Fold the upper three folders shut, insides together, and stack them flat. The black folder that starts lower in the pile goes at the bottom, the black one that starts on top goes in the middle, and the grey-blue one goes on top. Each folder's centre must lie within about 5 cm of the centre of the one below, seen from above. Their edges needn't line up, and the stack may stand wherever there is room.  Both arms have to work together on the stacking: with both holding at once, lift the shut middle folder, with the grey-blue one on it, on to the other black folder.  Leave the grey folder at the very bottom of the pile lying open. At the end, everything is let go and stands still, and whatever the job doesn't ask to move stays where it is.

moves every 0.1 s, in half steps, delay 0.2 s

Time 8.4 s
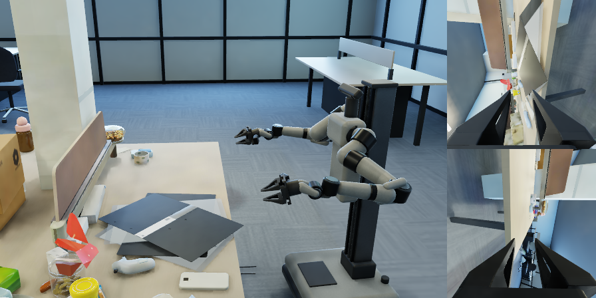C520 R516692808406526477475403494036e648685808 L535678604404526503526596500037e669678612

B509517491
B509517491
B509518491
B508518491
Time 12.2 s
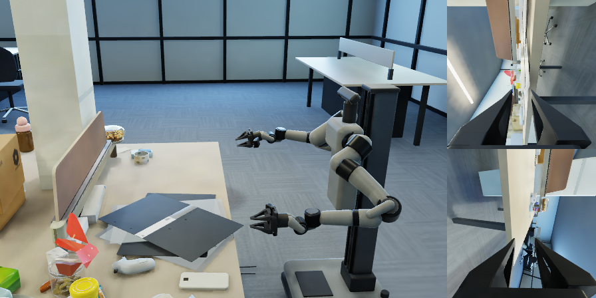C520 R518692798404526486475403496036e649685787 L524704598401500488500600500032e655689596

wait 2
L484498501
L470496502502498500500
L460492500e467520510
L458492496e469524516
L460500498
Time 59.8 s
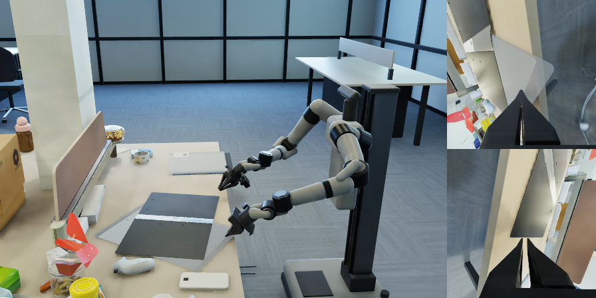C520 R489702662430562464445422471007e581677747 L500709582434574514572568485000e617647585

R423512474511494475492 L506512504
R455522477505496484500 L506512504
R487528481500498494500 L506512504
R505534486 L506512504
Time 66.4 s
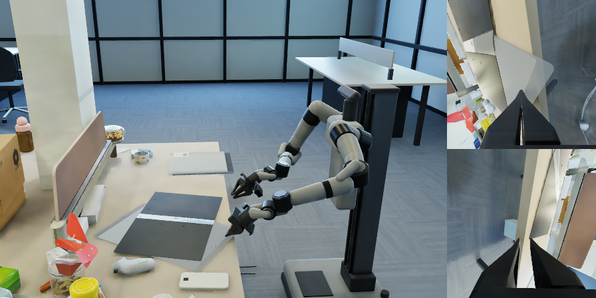C520 R512708659418550472452414484024e589687747 L500709582434573514572568485000e617647585

R496490504493510524514 L506512504
R490496503495510522521 L506512504
R490492499493510522515 L506512504
R490492499493510522521 L506512504
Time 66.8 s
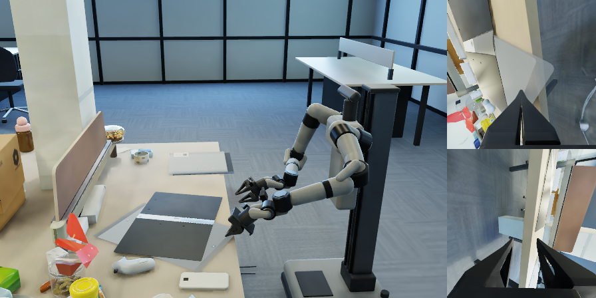C520 R514712661410538478463408490049e595693745 L500709582434573514572568485000e617647585

R490494501495510522514 L506512504
R486492503495510522520 L506512504
R484490503495510524514 L506512504
R476488499495508520515 L506512504
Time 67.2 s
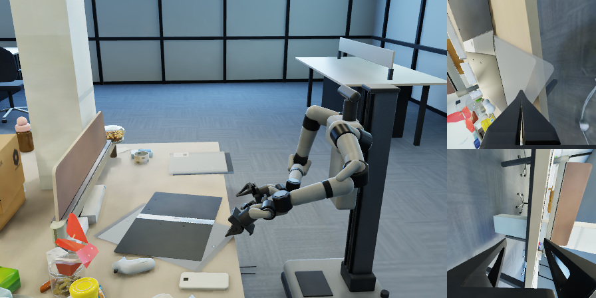C520 R515716661406529482472404494074e600698741 L500709582434573514572568485000e617647585

R466486496495506516509 L506512502
R448480493495504514505 L506512504
R438478490495502510500 L506512504
R431476488496500506500 L506512504
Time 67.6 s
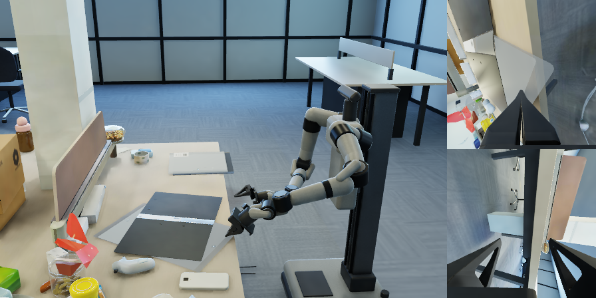C520 R511719661403521485480402496088e601700736 L500709582434573514572568485000e617647585

R429474488498500506500 L506512504
R424470490498500508500 L506512504
R427472488498500508500 L506512504
R446482491496502508500 L506512504
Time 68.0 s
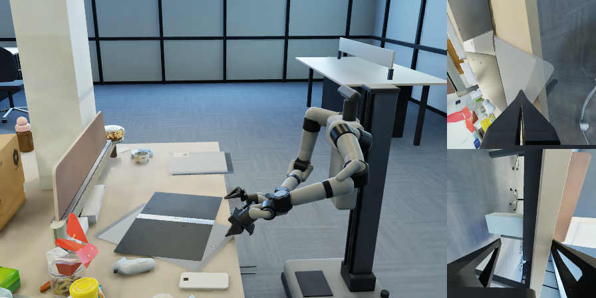C520 R499721660403521485479402496089e598699730 L500709582434573514572568485000e617647585

R468490494496502506500 L506512504
R486494495498500506500 L506512502
R490498499 L506512502
R492500500 L506512504
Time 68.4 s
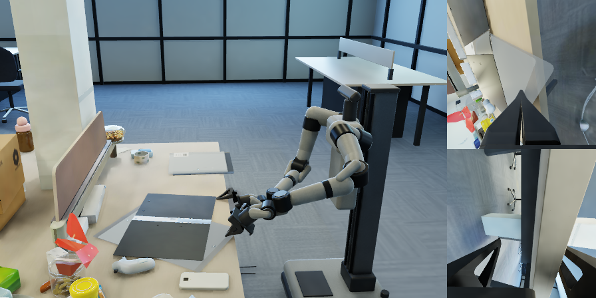C520 R493721658403518486482402497089e595698725 L500709582434573514572568485000e617647585

R492500500 L506512504
R492498500 L506512502
R494498502 L506512502
R494498502 L506512502
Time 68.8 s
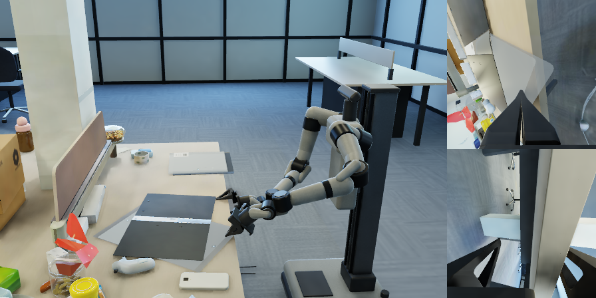C520 R492721658403517485483401498090e595698724 L500709582434573514572568485000e617647585

R494498502 L506512504
R496498502 L506512504
R496498504 L506512502
R496498504 L506512502
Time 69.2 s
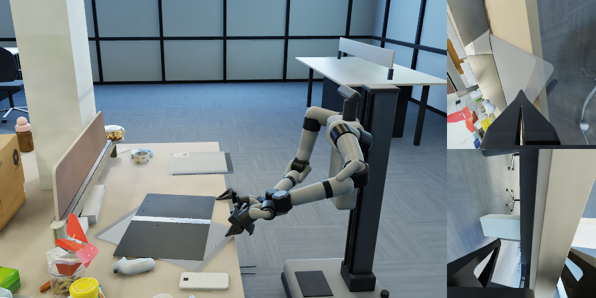C520 R492721658403517485483401498090e595698724 L500709582434573514572568485000e617647585

R496498504 L506512504
R496498504 L506512502
R496498504 L506512502
R496498504 L506512502
R498498504 L506512502
R498498504 L506512502
R500494504 L506512502
R502490504 L506512502
R514482505 L506512502
R522474507 L506512502
R544474507 L508512502
R560472503 L508512502
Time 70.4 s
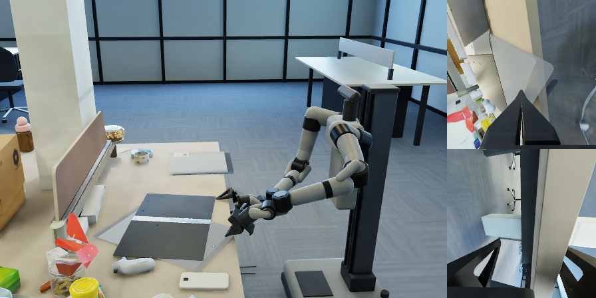C520 R494721659403520486480402498090e596698726 L500709582434573514572568485000e617648585

R568474502 L506512502
R566476506 L506512502
R552458505500498500487 L506512502
R538442502500494496487 L508512502
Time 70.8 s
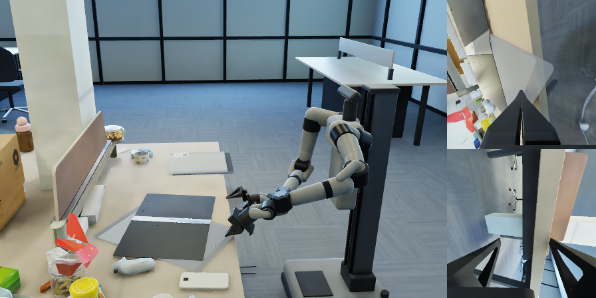C520 R507720660403520486480402498090e599700733 L500709582434573514572568485000e617648585

R512410503502490492467 L508512502
R494392502505488488474 L506512502
R474390501505486488464 L506512502
R466402496505484488479 L508512502
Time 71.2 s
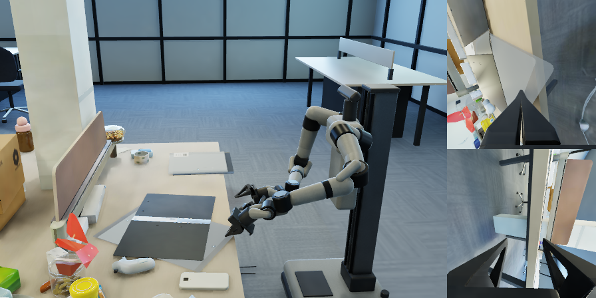C520 R513711660408534480466406494049e596695741 L500709582434573514572568485000e617648585

R446440495505484486484 L508512502
R422462498505486488495 L506512502
R412476495507486488491 L506512502
R412484489507486486494e459456484 L508512502
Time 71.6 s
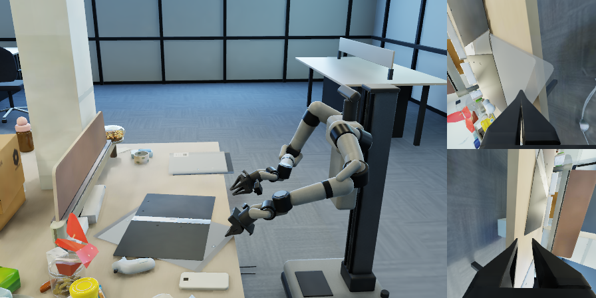C520 R503701659416547472456412486022e586685745 L500709582434573514572568485000e617648585

R411476485505486488491 L508512502
R409470485505484490493 L508512502
R411472483507484488493 L506512502
R411476481507484486500 L506512502
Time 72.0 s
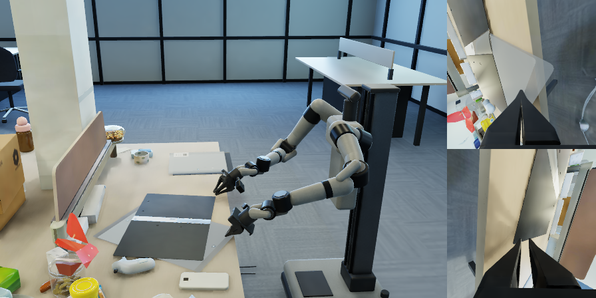C520 R484704660426559467446419476009e579677741 L500709582434573514572568485000e617648585

R427478478504486492494 L506512502
R445484477502490496500 L506512502
R473500478500494500500 L508512502
R493510480498496506500 L506512502
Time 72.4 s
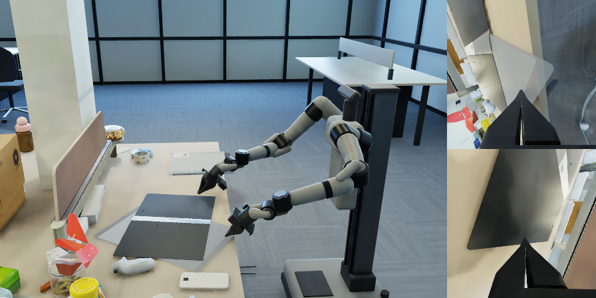C520 R468705660436569465439427469000e573669733 L500709582434573514572568485000e617648585

R497508482498496508500 L506512502
R497508488500498506500 L508512502
R501508490 L508512502
R500514494 L506512502
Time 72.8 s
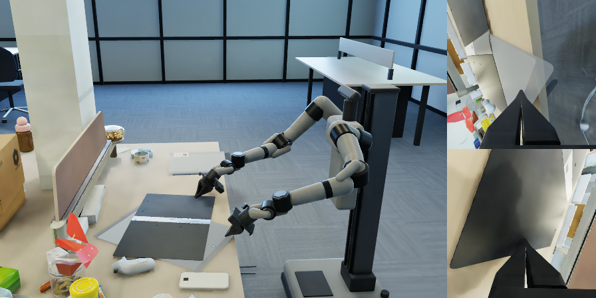C520 R467708658436567463440426470000e572668729 L500709582434573514572568485000e617648585

R502516496 L508512502
R504516496 L508512502
R508516496 L508512502
R510516497 L508512502
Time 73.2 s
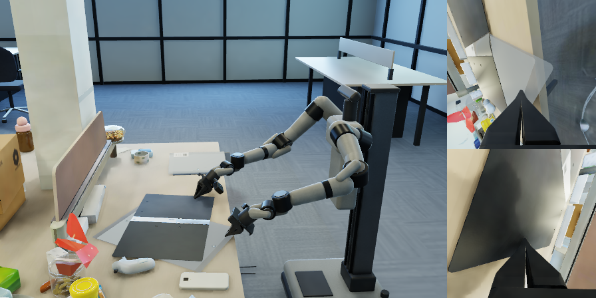C520 R466708658435566462441425470000e572668728 L500709582434573514572568485000e617648585

R514514497 L508512502
R516514497 L508512502
R518516497 L508512502
R518516497 L508512502
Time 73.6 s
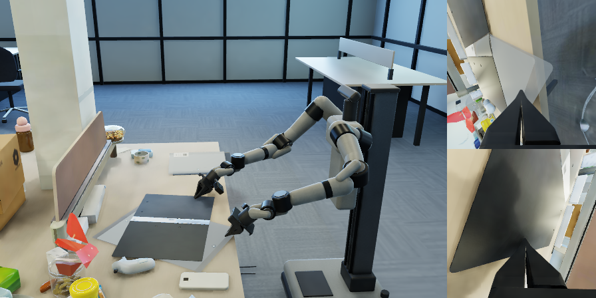C520 R467708657434565462442424470000e572669728 L500709582434573514572568485000e617648585

R520516497 L506512502
R520516497 L506512502
R518514497 L508512502
R518514497 L508512502
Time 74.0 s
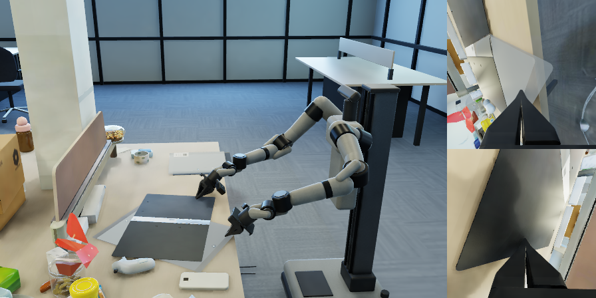C520 R469708657434565462442424470000e573670730 L500709582434573514572568485000e617648585

R520514497 L506512502
R520514497 L506510502
R520514497 L506510502
R518514497 L508512502
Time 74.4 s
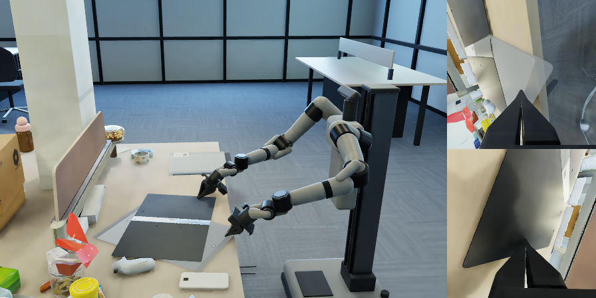C520 R471708657434565462442424470000e573671731 L500709582434573514572568485000e617648585

R516514497 L508512502
R514514499 L506512502
R514514499 L506512502
R512514499 L508512502
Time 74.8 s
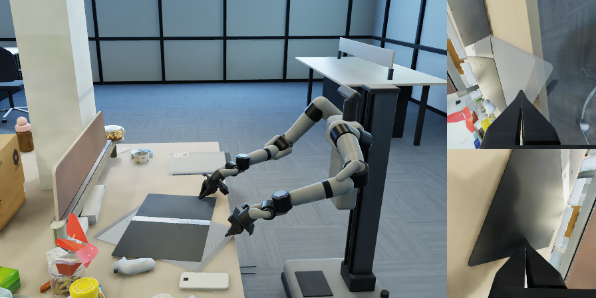C520 R472708657434565462442424470000e574672732 L500709582434573514572568485000e617648585

R510514499 L506512502
R510514499 L506510502
R510514499 L508512502
R510514499 L506512502
R510514499 L506510502
R508514498 L506510502
R508514498 L506512502
R508514498 L508512502
R508514498 L508512502
R508514498 L506512502
R508514498 L508512502
R510514499 L506512502
R512514499 L506512502
R516514499 L508512502
R518514499 L508512502
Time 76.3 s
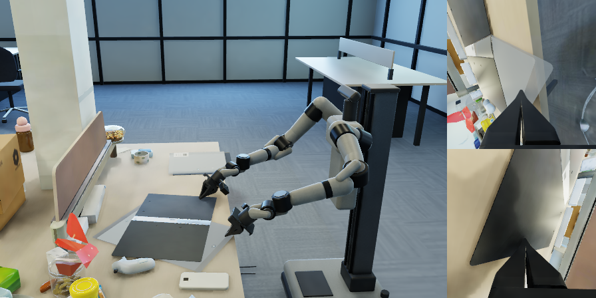C520 R472708657434565463442424470000e574672732 L500709582434573514572568485000e617648585

R518514499 L506512502
R520514499 L506512502
R520514499 L508512502
R520514499 L508512502
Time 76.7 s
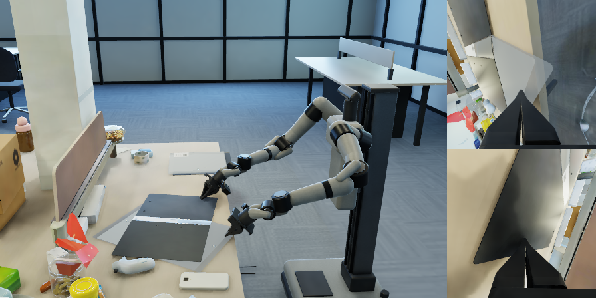C520 R474708656434565462442424470000e575673734 L500709582434573514572568485000e617648585

R520514499 L506510502
R520514499 L506510502
R520514499 L506510502
R520514499 L508512502
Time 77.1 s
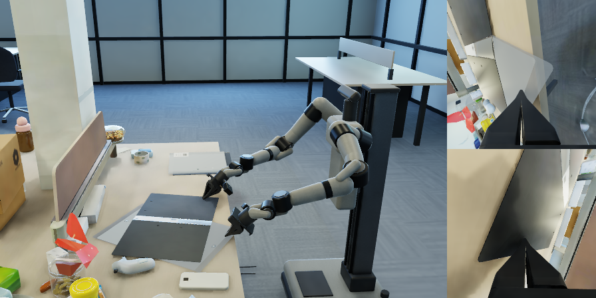C520 R477709656434565462442424470000e575674735 L500709582434573514572568485000e617648585

R520514499 L508512502
R518514501 L506510502
R518514499 L506512502
R520514499 L506512502
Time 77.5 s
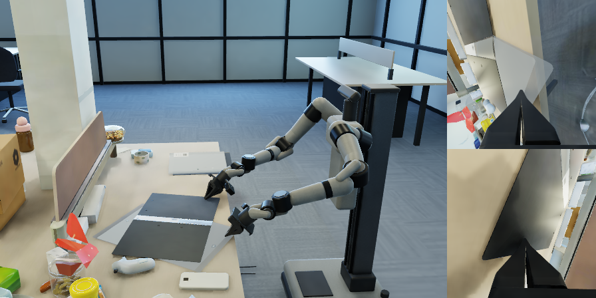C520 R479709656434565462442424470000e576674736 L500709582434573514572568485000e617648585

R520514499 L508512502
R520514499 L506510502
R520514501 L506510502
R520514499 L506512502
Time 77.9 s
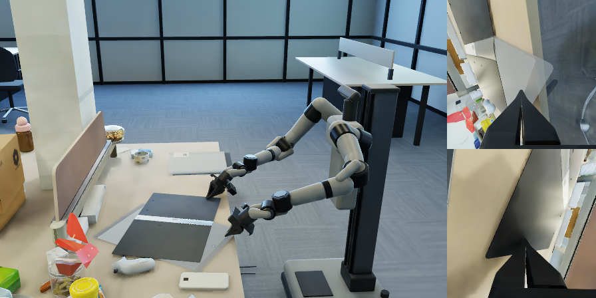C520 R481709656434565462442424470000e577675738 L500709582434573514572568485000e617648585

R520514499 L508512502
R520514501 L508512502
R520514499 L508512502
R520514501 L508512502
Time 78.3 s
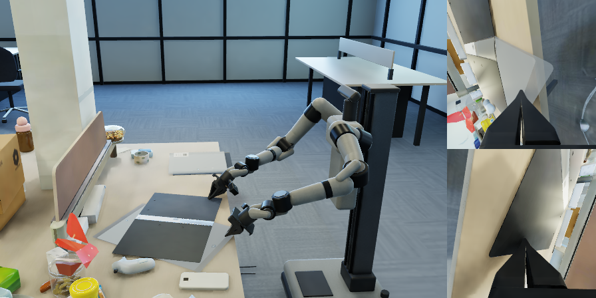C520 R483709656434565462442424470000e577676739 L500709582434573514572568485000e617648585

R520514499 L508512500
R520514501 L508512500
R520514501 L508512502
R520514501 L506512502
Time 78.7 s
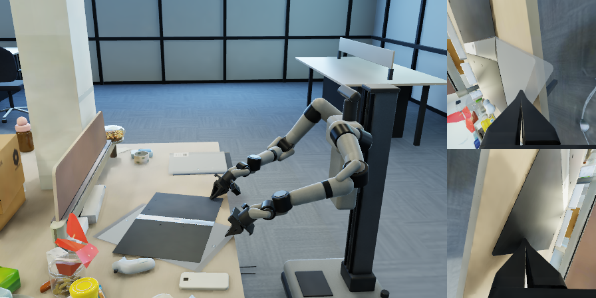C520 R485709656434565462442424470000e578676740 L500709582434573514572568485000e617648585

R520516501 L506512502
R520514499 L508512502
R520514499 L508512502
R522516499 L506512502
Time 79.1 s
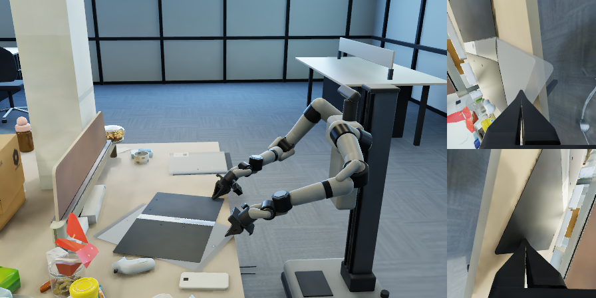C520 R487709656434565462442424470000e579677741 L500709582434573514572568485000e617648585

R522516501 L508512502
R522514501 L508512502
R520516501 L508512502
R520514501 L508512500
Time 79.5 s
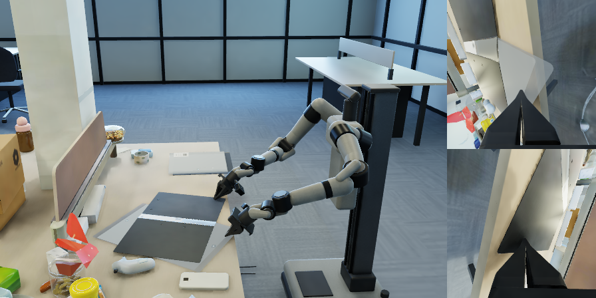C520 R489709655434565462442424470000e579677742 L500709582434573514572568485000e617648585

R518516501 L508512500
R514516501 L506512502
R512514501 L506512502
R512516501 L508512502
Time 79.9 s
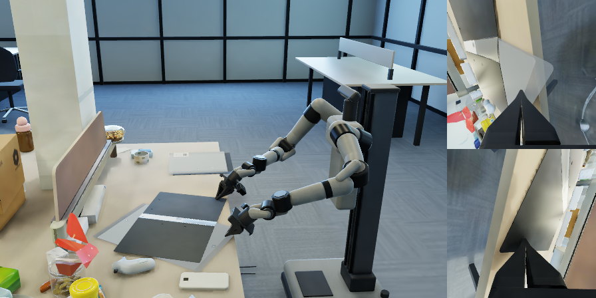C520 R490709655434565462442424470000e580678743 L500709582434573514572568485000e617648585

R512514501 L508510502
R510516501 L506512502
R510516501 L508512500
R510516501 L508512502
R510514501 L508512502
R510514501 L506512502
R510516501 L506512500
R510514501 L508512502
R510514501 L508512502
R510514501 L508512502
R510514501 L508512502
R510506501 L508512500
R510498501 L506512500
R502482500 L506512502
R490466499 L508510502
R462466498 L508512502
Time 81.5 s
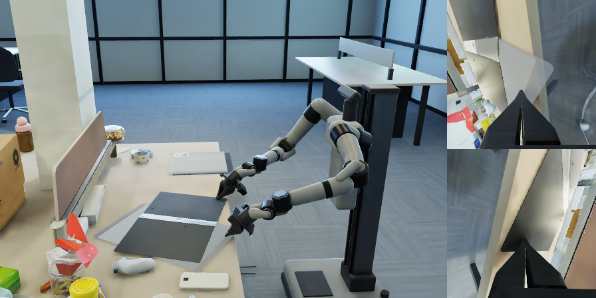C520 R492709656436567463441426469000e579677742 L500709582434573514572568485000e617648585

R438470495 L508512502
R434480494500502506500 L508512500
R445482487498500508500 L508512500
R467494488498498506500 L508512502
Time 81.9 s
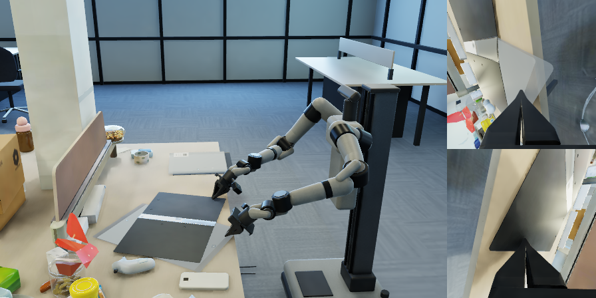C520 R483709657437569465439428468000e577675739 L500709582433573514572568485000e617648585

R489504489500498506500 L506510502
R496506494 L508512500
R498512496 L508512502
R500514498 L508512502
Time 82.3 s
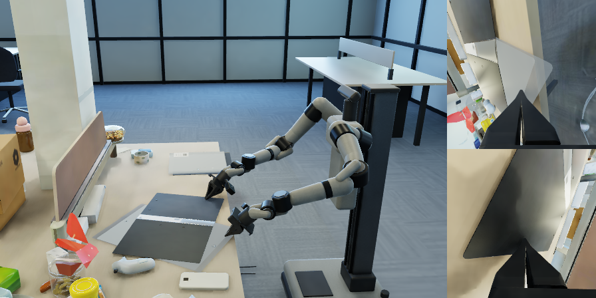C520 R479709655436567463441426469000e575674735 L500709582433573514572568485000e617648585

R502516500 L508512502
R504516500 L508512500
R508516502 L508512500
R512516501 L508512500
